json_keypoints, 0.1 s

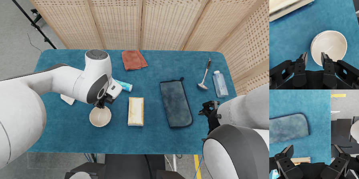R 323 -248 297, -3 -1 -100, -100 -2 3, 85. L 419 174 124, -24 10 -97, -89 38 26, 32. Camera 259 0 763, 37 3 -93, 10 -100 0
{"right": {"points": [327.6, -247.0, 417.4, 375.9, -247.2, 295.7, 271.1, -249.7, 299.3]}, "left": {"points": [448.4, 162.5, 240.2, 396.1, 183.8, 131.2, 442.3, 164.0, 117.6]}}

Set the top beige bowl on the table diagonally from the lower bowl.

{"left": {"points": [451.4, 161.0, 236.4, 399.7, 184.6, 127.6, 445.2, 163.8, 113.8]}}
